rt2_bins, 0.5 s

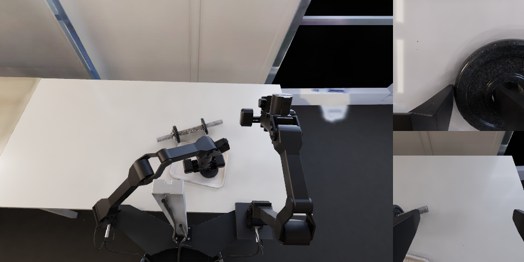R 348 -303 322, 76 0 -64, 0 -100 0, 86. L 225 -91 20, -2 2 -100, 21 -98 -3, 33. Camera -125 -49 985, 50 -1 -86, 2 -100 2

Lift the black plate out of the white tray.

0 128 128 128 128 128 128 0 129 127 136 126 128 129 255
